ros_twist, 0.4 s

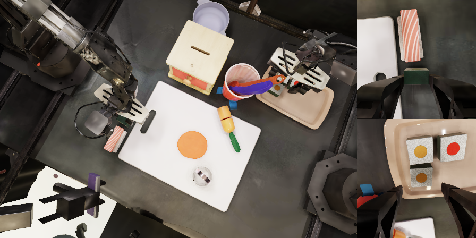R 208 -185 59, 0 -1 -100, -14 -99 1, 56. L -84 195 25, -34 4 -94, 11 99 1, 36. Camera -137 -9 707, 18 8 -98, 43 -90 0

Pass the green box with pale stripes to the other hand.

right_twist: {linear: {x: 0.057, y: 0.047, z: 0.079}, angular: {x: 0.15, y: -0.05, z: -0.10}}
right_gripper: {position: 0.057}
left_twist: {linear: {x: 0.000, y: 0.000, z: 0.000}, angular: {x: 0.00, y: 0.00, z: -0.01}}
left_gripper: {position: 0.000}
